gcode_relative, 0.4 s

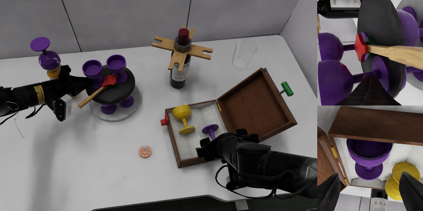R 242 -183 104, 54 -5 -84, -12 98 -13, 65. L 459 164 119, 48 -79 -38, -19 32 -93, 0. Camera 17 1 694, 51 -5 -86, -10 -99 0

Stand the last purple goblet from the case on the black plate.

T1 G91 G1 X0.0 Y0.1 Z-0.4 A0.0 B0.0 C0.0 S64.1
